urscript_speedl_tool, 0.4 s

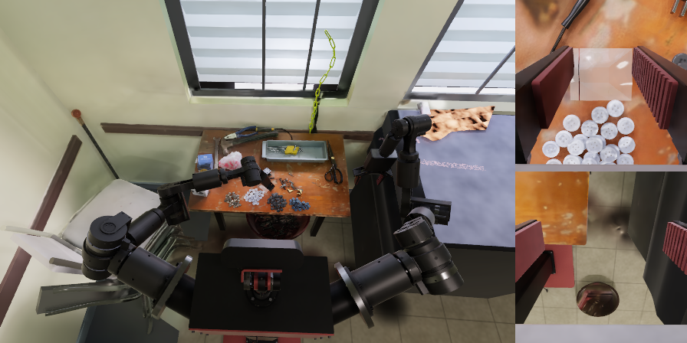R 456 1091 604, 0 100 -2, 100 0 -2, 86. L 29 1255 685, 22 95 23, 72 0 -69, 46. Camera 1271, -1 85 52, 100 1 0

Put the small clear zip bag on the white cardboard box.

speedl(in_tool([0.000, 0.000, 0.000, 0.00, 0.00, 0.00]), a=5) # right
rq_move(0) # right
speedl(in_tool([0.006, -0.002, -0.046, 0.00, 0.00, 0.00]), a=5) # left
rq_move(125) # left
